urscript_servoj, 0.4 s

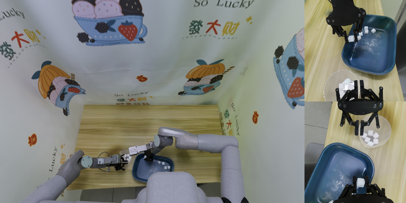R joints 68 16 -85 -102 37 62 38, 281 109 118, -11 41 -90, 98 18 -4, 18. L joints 19 103 25 -112 -44 -20 -37, 260 231 99, 9 -76 -65, -100 -6 -7, 5. Camera 35 55 1272, 47 0 -88, -5 -100 -2
servoj([1.1949, 0.2750, -1.4847, -1.7729, 0.6422, 1.0839, 0.6632]) # right
rq_move(189) # right
servoj([0.3312, 1.7914, 0.4370, -1.9627, -0.7739, -0.3543, -0.6535]) # left
rq_move(237) # left

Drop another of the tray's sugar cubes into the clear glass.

servoj([1.1892, 0.0204, -1.4298, -1.4780, 0.7691, 1.1111, 0.5434]) # right
rq_move(234) # right
rq_move(255) # left
